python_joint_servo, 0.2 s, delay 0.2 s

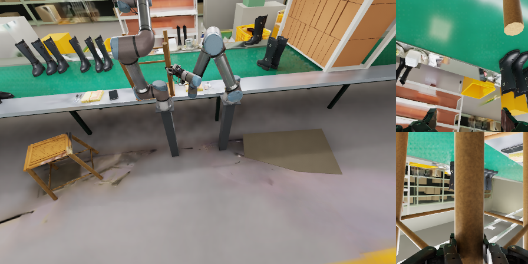R joints 170 -63 131 -255 -124 -7, 109 229 309, 69 72 10, -71 70 -7, 34. L joints 93 -111 87 -121 -81 -14, 471 509 654, 80 20 -57, -32 94 -13, 87. Camera -1172 142 906, 66 -8 -74, -13 -99 -2
right.servo_j([2.970, -1.099, 2.291, -4.444, -2.158, -0.116])
right.gripper.move(0.034)
left.servo_j([1.622, -1.935, 1.518, -2.106, -1.408, -0.252])
left.gripper.move(0.087)

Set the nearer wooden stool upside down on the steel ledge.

right.servo_j([2.996, -1.067, 2.279, -4.486, -2.190, -0.147])
right.gripper.move(0.000)
